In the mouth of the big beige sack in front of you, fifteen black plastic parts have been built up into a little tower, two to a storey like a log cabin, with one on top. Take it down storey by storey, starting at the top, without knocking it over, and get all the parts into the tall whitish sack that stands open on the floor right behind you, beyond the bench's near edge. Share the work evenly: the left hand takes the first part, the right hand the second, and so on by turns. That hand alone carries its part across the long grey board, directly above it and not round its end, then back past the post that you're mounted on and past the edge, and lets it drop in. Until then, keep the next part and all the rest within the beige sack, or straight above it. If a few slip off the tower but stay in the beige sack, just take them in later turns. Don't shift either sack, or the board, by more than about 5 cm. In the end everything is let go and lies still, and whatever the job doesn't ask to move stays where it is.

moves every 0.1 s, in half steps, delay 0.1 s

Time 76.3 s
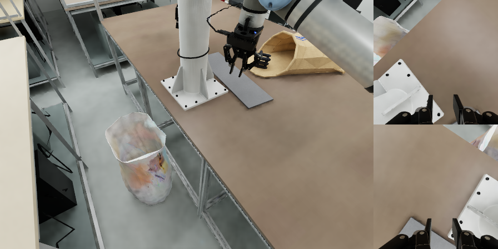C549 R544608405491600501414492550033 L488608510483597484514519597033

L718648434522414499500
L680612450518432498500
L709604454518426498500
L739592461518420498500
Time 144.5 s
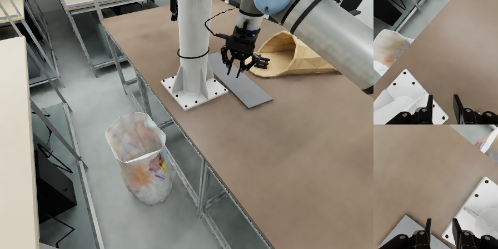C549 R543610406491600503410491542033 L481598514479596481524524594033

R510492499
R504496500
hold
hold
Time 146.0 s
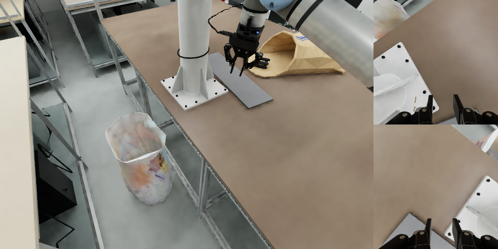C549 R545608406491600502410491543033 L498617506484598485497515599033

L709618454520426499500
L739608461521420497500
L697582472516436498500
L733574477517428496500
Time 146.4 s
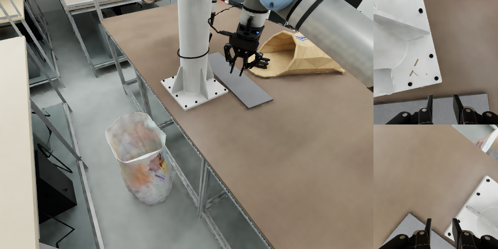C549 R545608406491600502410491543033 L522632500489599489467507594033

L760560486517422496500
L713544492513438496500
L740530500513430496500
L753514509513428494500
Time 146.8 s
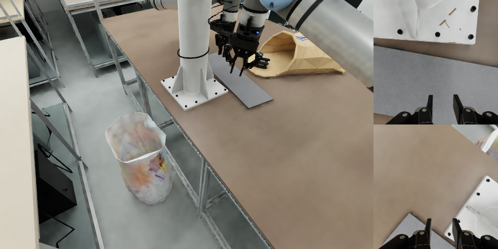C549 R545608406491600502410491543033 L550640498493600493441502581033

L700506509511442495500
L714494517511440495500
L709482524509442495500
L704474528509442495500
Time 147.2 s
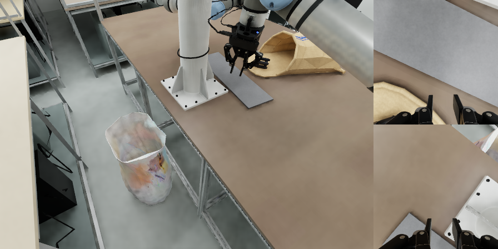C549 R545608406491600502410491543033 L576642499497600497422499562033

L684468529507448495500
L642472524507460495500
L595478518504472497500
L555486511502484498500
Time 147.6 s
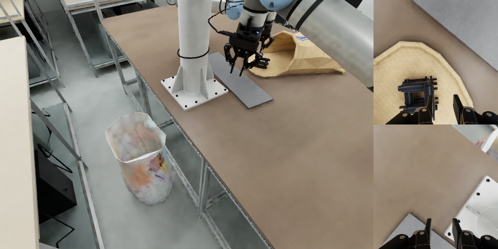C549 R545608406491600502410491543033 L598639502499600499410499544033

L530492506500492498500
L514496502
L508498501
L504498500
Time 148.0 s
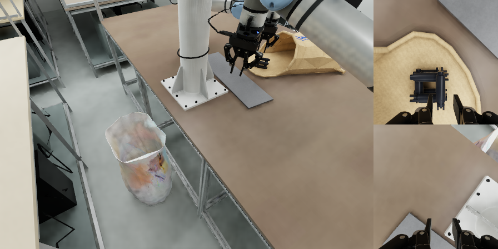C549 R545608406491600502410491543033 L603638503500600500408500540033

hold
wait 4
L500512500
L500524500
L500536500
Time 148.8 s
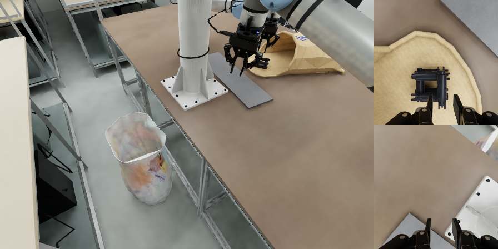C549 R545608406491600502410491543033 L604638503500600500408500540033

L498546500
L496540500
L494544499
L494544499
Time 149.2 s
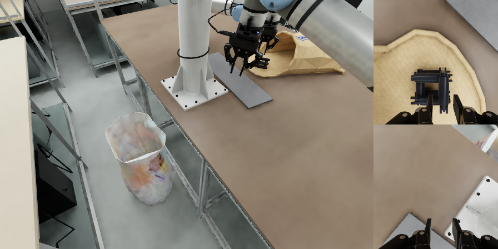C549 R545608406491600502410491543033 L604642503501600500408501540033

L494536499
L494534499
L494532501
L496528501
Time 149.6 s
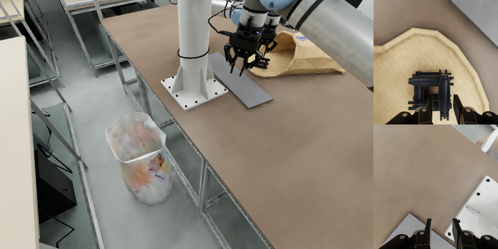C549 R545608406491600502410491543033 L604645503501600500408501540033

L496524501
L496518501502500502495
L494514499502500502495
L494510499502500502467
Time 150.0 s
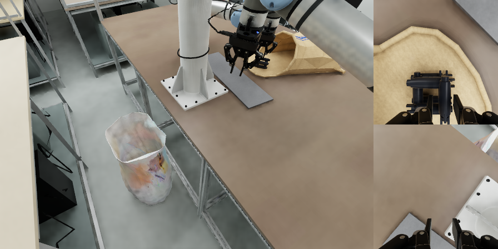C549 R545608406491600502410491543033 L604648503500600500408500540033

L496506498500500500467
L496502498500500500471
L496502498500500500472
L496494498500500500485
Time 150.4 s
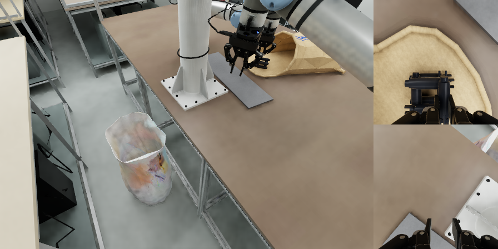C549 R545608406491600502410491543033 L604649503500600500408500539013

L496486498500500500488
L498474500500500500488
L498466502500500500488
L500458502
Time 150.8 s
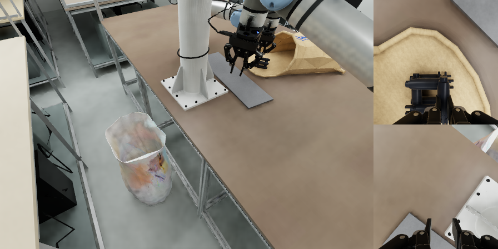C549 R545608406491600502410491543033 L603647503500600500408500539012

L502452502
L503450504
L504448502
L504456502
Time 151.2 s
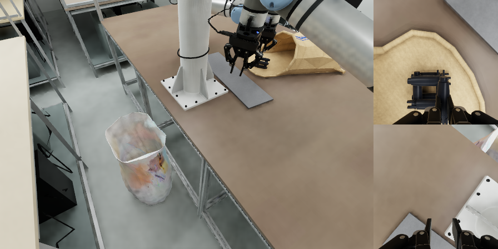C549 R545608406491600502410491543033 L603642503500600500408500539012

L504466502
L504478502
L504486502
L504492502
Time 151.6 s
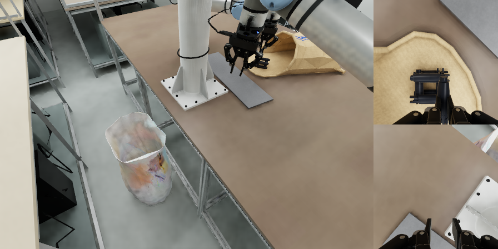C549 R545608406491600502410491543033 L603638503500600500408500539012

L504494502
L502494502
L502496502
L502496502
hold
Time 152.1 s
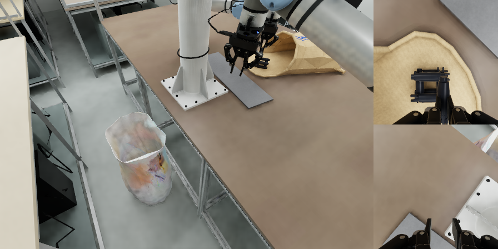C549 R545608406491600502410491543033 L603638503500600500408500539012

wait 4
L490504497500502500490
L463512491500510502490
L421520484498522504490
L368530477495536505490
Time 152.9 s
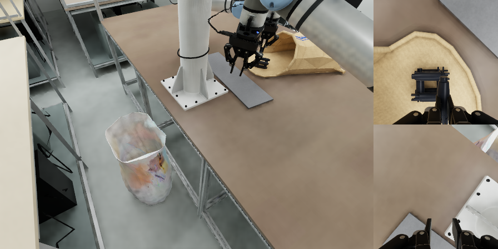C549 R545608406491600502410491543033 L602637503500600500409500541012

L314534473493552507490
L264530470489566507490
L219518475487578506490
L273508482489564507490
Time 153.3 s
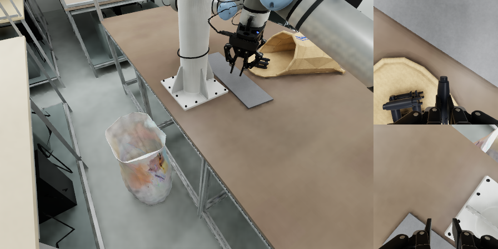C549 R545608406491600502410491543033 L583641500498600497418500557012

L249490491487570506490
L232468501485576506490
L284468503487562504490
L258446514485572504490
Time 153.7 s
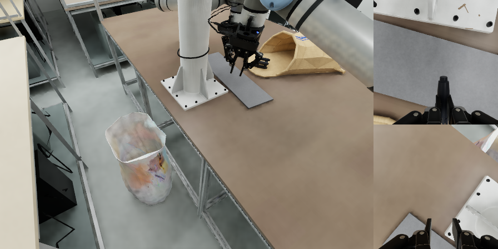C549 R545608406491600502410491543033 L553640498494600493439502579012

L247420527483578504490
L297430525486564502490
L284406535484570502490
L287384546482574502490
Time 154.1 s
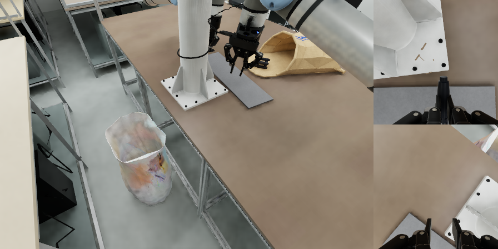C549 R545608406491600502410491543033 L525633500490599489464506593012

L283360558478580501490
L333384548482564502490
L346374553482562502490
L366374554482558502490
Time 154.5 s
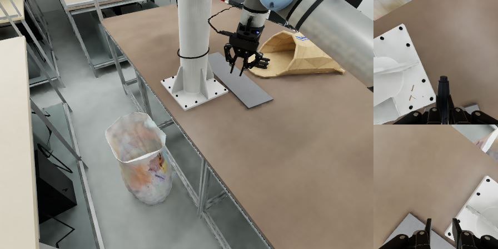C549 R545608406491600502410491543033 L501619505485598485493514599012

L380374554482556500490
L399384550484550500490
L427410539488538500490
L452440526492526499490
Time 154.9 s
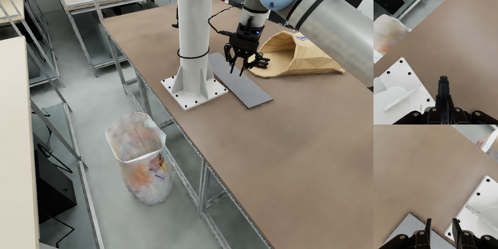C549 R545608406491600502410491543033 L486604511481596482516521596012

L472464515496514500490
L485482508498508500490
L491492505
L496496503
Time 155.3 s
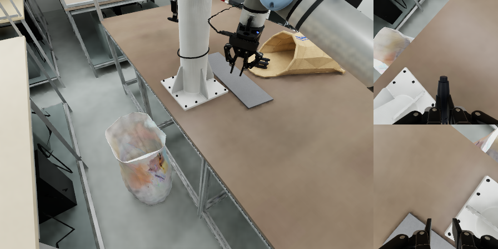C549 R545608406491600502410491543033 L482598514480596481523524594012

hold
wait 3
L499510492
L496534469
L490570434500504498490
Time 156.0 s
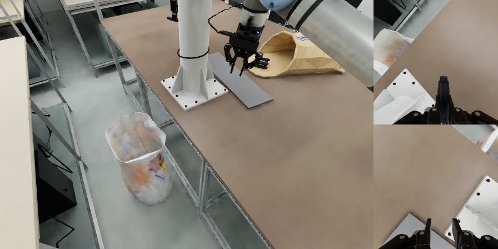C549 R545608406491600502410491543033 L481598514480596481524524594012

L481612391500506498490
L465650344500508496490
L440680299501510494490
L446646332500508496490
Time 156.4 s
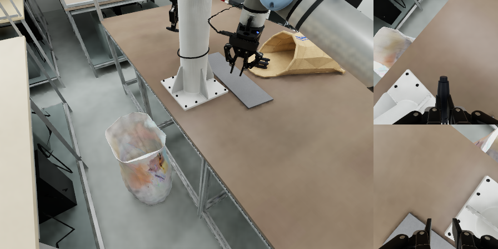C549 R545608406491600502410491543033 L479610503480596482527523594012

L424654303499510494490
L397654276497510494490
L412622316497508494490
L382624286497510494490
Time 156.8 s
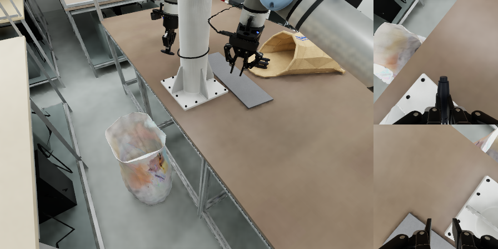C549 R545608406491600502410491543033 L471629480481597482531523592012

L407586339497508496490
L377590309497508494490
L347584287495508493490
L371566325495506495490
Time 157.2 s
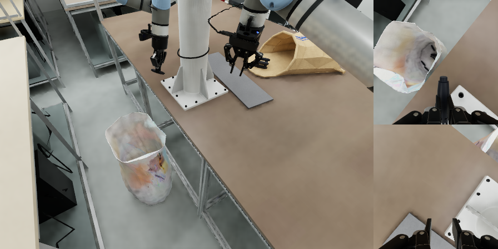C549 R545608406491600502410491543033 L458642457483597482535523591012

L348558310495508493490
L338544312493508495490
L332534316493508493490
L343522335493506495490
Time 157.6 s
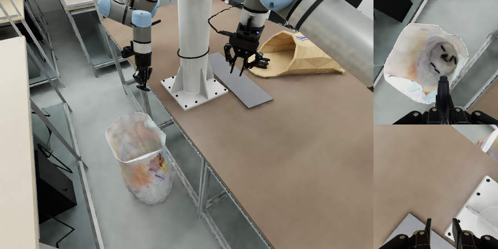C549 R545608406491600502410491543033 L440650435485597480539524589012

L375512372495504495490
L416504415
L450502449
L475500473
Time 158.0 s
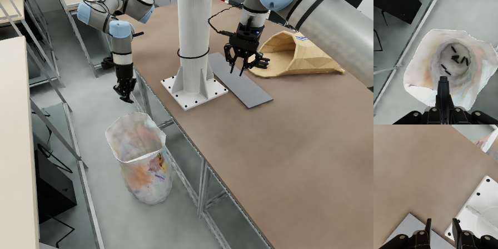C549 R545608406491600502410491543033 L424652419486597478542525587012

L488500484
L495500491
L499498494
L500498496
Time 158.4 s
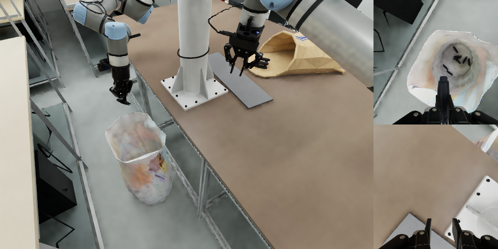C549 R545608406491600502410491543033 L422652416487597478542525587012

hold
hold
hold
hold
L500500502500500500521
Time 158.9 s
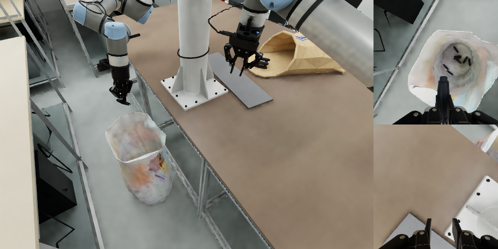C549 R545608406491600502410491543033 L422652416487597478542526587012

L500500502500500500521
L500500502500500500521
L500500502500500500521
L500500502500500500514
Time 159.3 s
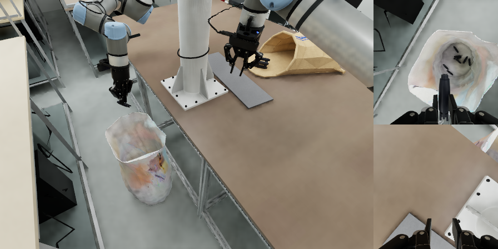C549 R545608406491600502410491543033 L422652416487597478542526587026

hold
hold
hold
hold
